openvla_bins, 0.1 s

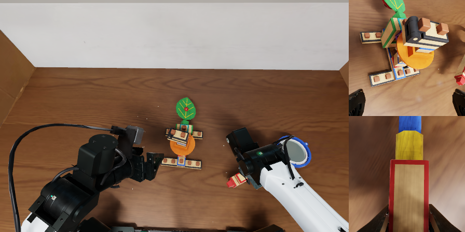R 279 180 640, 45 27 85, 43 77 -47, 31. L -69 110 546, 58 -15 80, 81 9 -58, 79. Camera 754, -2 -49 -87

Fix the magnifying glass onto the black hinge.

120 119 115 127 120 112 0 128 128 128 128 128 128 225
